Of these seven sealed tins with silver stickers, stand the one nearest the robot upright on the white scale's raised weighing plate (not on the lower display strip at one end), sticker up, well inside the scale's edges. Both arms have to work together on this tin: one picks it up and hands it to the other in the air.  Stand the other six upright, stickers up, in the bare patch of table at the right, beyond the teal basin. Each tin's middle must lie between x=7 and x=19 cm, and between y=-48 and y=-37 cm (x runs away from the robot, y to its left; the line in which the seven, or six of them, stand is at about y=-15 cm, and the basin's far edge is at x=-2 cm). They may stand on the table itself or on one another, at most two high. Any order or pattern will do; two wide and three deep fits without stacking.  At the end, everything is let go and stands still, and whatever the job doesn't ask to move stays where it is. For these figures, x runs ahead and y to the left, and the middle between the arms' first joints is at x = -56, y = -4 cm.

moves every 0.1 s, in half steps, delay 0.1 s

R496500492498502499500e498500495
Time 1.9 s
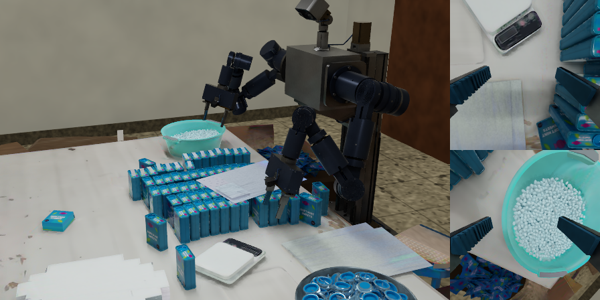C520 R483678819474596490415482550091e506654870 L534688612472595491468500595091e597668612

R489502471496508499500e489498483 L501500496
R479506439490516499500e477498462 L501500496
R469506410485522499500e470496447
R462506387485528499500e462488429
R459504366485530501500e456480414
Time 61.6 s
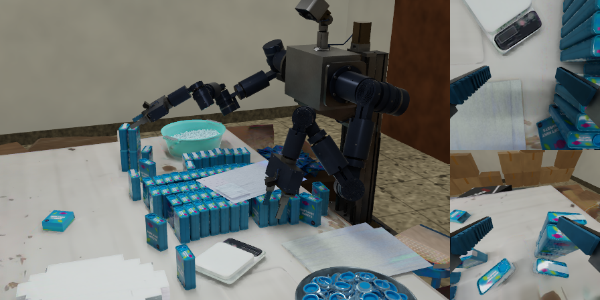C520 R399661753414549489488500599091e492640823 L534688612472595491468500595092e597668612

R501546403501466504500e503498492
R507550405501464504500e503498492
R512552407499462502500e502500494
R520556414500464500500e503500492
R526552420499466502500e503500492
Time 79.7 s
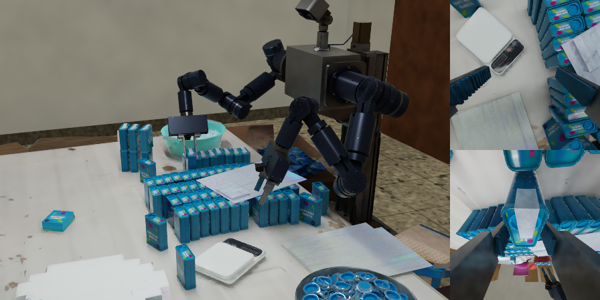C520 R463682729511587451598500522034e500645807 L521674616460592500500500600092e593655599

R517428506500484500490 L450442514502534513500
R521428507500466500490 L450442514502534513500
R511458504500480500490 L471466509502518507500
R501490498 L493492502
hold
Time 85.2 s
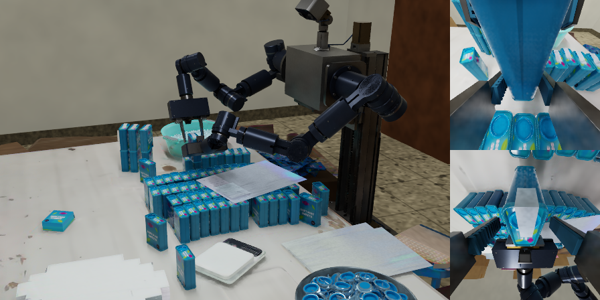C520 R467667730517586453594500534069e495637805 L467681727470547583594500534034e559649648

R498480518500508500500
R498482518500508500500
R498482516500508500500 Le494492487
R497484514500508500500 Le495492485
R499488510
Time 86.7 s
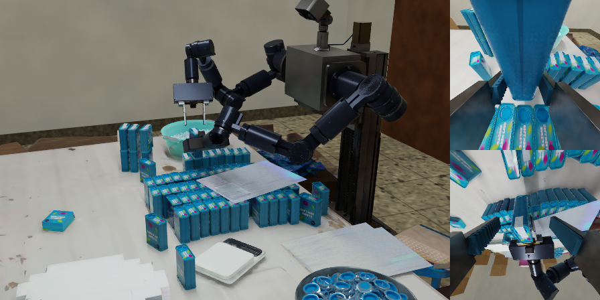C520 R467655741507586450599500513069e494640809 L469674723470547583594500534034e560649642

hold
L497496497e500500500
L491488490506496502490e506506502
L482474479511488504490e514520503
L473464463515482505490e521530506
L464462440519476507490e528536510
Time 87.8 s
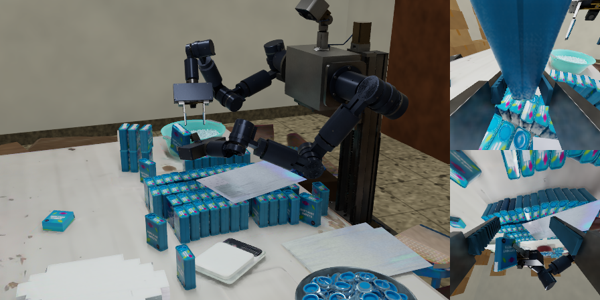C520 R467655741507586450599500513069e494640809 L456661682430521569569494572034e574664647

L525546271514438497490e566548530
L561566254509434493490e569542533
L595584252505432487490e570538536
L630594262500434483490e568530535
L663594276497436480490e566526536
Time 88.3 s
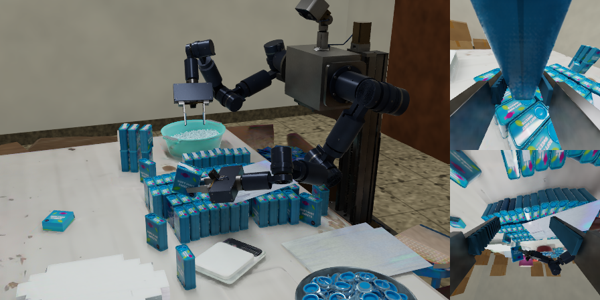C520 R467655741507586450599500513069e494640809 L475679616404524516513485598034e592675656

L684588302495438479490e562520535
L695576330493442478490e557514535
L697560360492450476490e551510529
L680546395492458476490e542506524
L650532424494466481490e535504521
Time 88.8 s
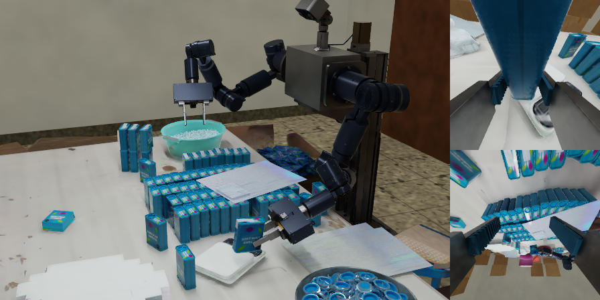C520 R467655741507586450599500513069e494640809 L525697573416543467461495592034e605679664

L611520451494476487490e524502515
L564510474496486492490e514500509
L522504491e504500501
hold
hold
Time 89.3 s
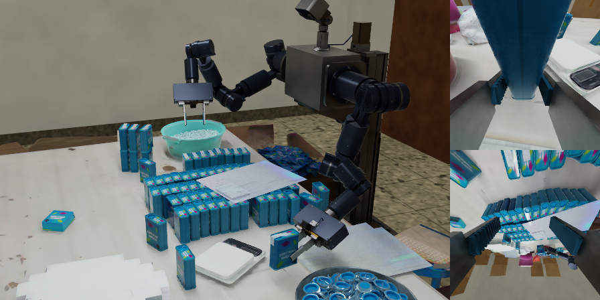C520 R467655741507586450599500513069e494640809 L541700566424547456450500587034e610680666

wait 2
L488498498500502500490e501502490
L458492498499506502490e504506476
L423488502501512504490e506510460
L398488512501518504490e507510445
L381488523499520502490e508510435
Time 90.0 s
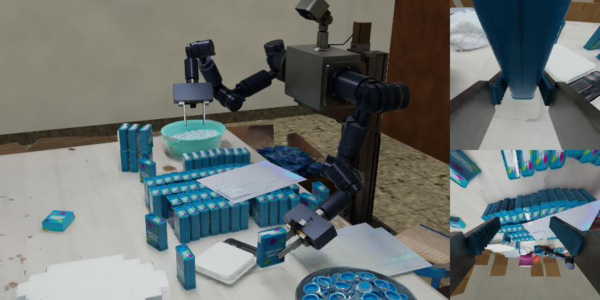C520 R467655741507586450599500513069e494640809 L526698567419545463458498591034e611681659

L381494536498522499490e507508432
L393500544497522497490e507504432
L410508549499520496490e506502443
L436512543498516495490e503500456
L463510525497508497490e502500475
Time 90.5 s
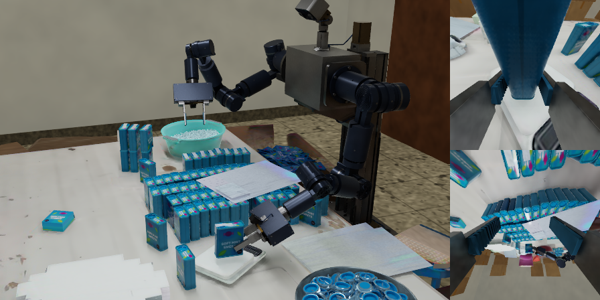C520 R467655741507586450599500513069e494640809 L498699580414547479476499597034e613682644

L486504510e501500490
hold
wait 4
L500502500
L500504500
L500506500
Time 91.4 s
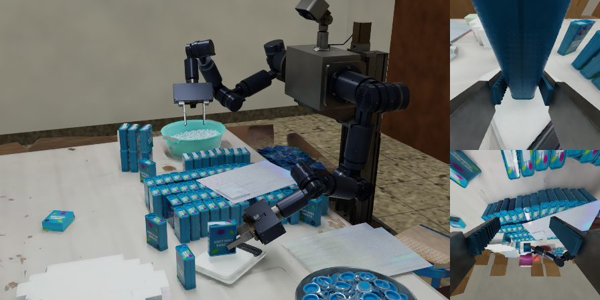C520 R467655741507586450599500513069e494640809 L497699580414547479476500597034e613682642

L500506500
L500506500
L500506500
L500506500
L500504500
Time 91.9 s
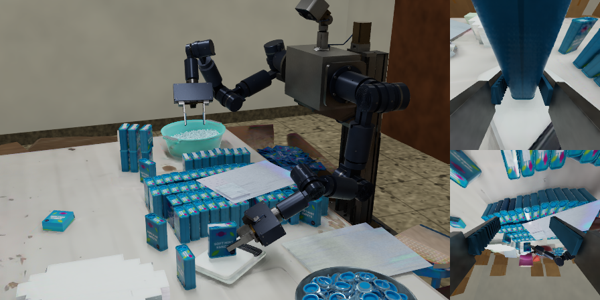C520 R467655741507586450599500513069e494640809 L497701580414547479476500597034e613682642

L500504500
L500506500
L502506501
L502506501
L500506500
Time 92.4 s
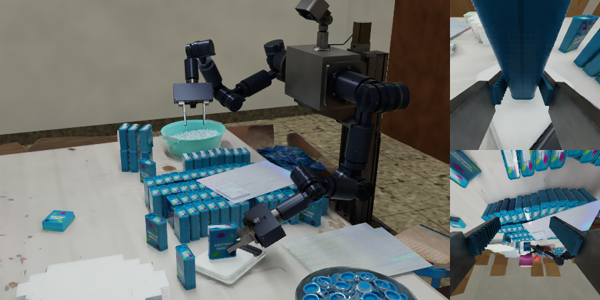C520 R467655741507586450599500513069e494640809 L497702580414547479476500597034e614682642

L500504500
L500504500
L500506500
L500506500
L500504500
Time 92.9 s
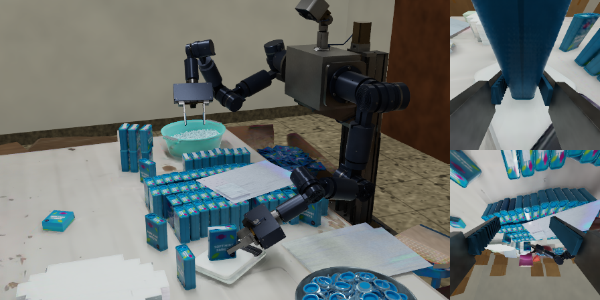C520 R467655741507586450599500513069e494640809 L497703580414547479476500597034e614682643

L500504500
L500506500
L500506500
L500506500
L500506500
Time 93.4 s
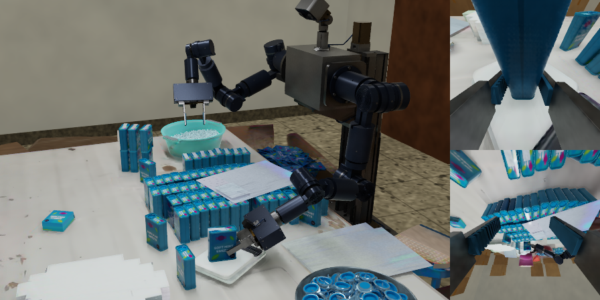C520 R467655741507586450599500513069e494640809 L497704580414547479476500597034e614682643

L500504500
L500506500
L500504500
L500500500
hold
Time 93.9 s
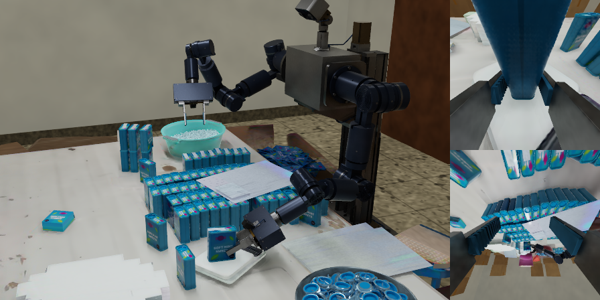C520 R467655741507586450599500513069e494640809 L497704580414546479476500597034e614682643

hold
hold
L500500500500500500540
L500500500500500500540
L500498500500500500525
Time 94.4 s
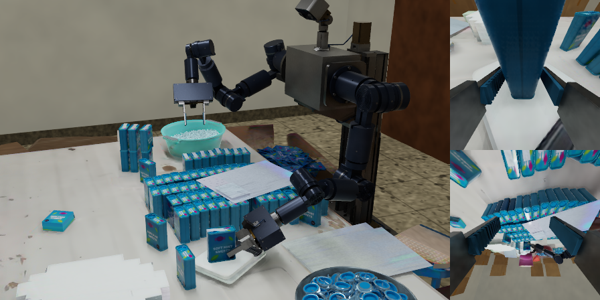C520 R467655741507586450599500513069e494640809 L497704580414546479476500597072e614682643

hold
hold
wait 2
L514460503
L528420506
L533412508
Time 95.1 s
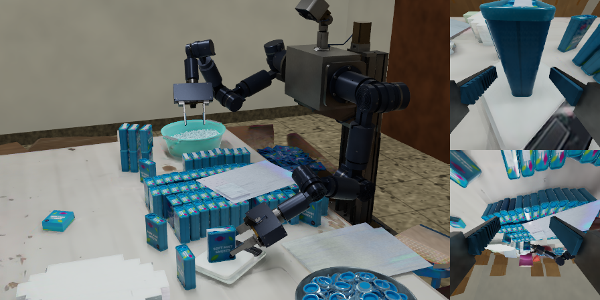C520 R467655741507586450599500513069e494640809 L501694581414547479477500597074e614682642

L535410508
L520450505
L504488501
hold
hold
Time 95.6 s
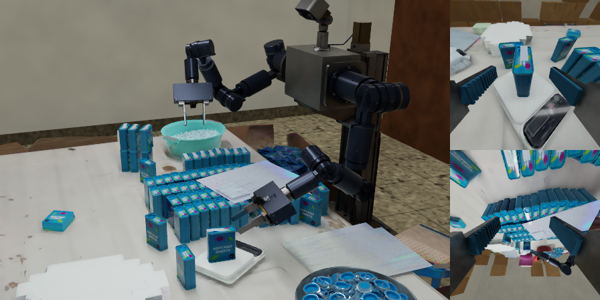C520 R467655741507586450599500513069e494640809 L504684582414546479476500597074e614682641

hold
hold
hold
hold
hold
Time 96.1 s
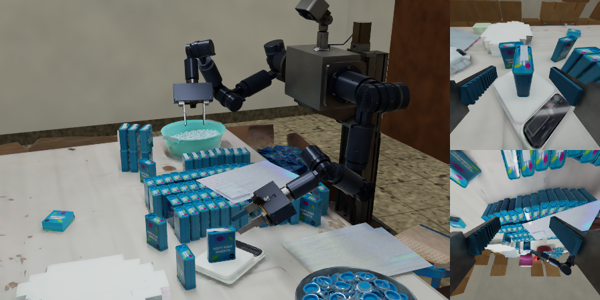C520 R467655741507586450599500513069e494640809 L504684582414546479476500597074e614682641

hold
hold
hold
hold
hold
